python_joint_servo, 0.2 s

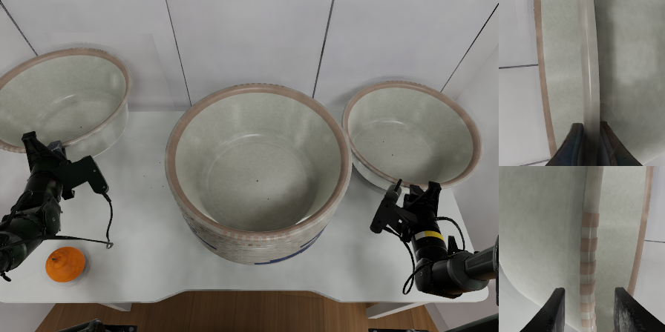R joints -12 99 -8 0 -64 -88, 326 -366 140, 90 -20 -39, 38 -9 92, 24. L joints 17 78 -29 1 -27 89, 369 427 246, 89 33 -32, -30 -10 -95, 8. Camera -5 -2 804, 51 2 -86, 2 -100 -1
right.servo_j([-0.207, 1.736, -0.131, 0.003, -1.123, -1.540])
right.gripper.move(0.024)
left.servo_j([0.297, 1.356, -0.500, 0.014, -0.473, 1.561])
left.gripper.move(0.008)

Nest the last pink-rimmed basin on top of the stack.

right.servo_j([-0.211, 1.741, -0.140, -0.007, -1.094, -1.546])
right.gripper.move(0.025)
left.servo_j([0.294, 1.315, -0.535, 0.010, -0.467, 1.564])
left.gripper.move(0.000)
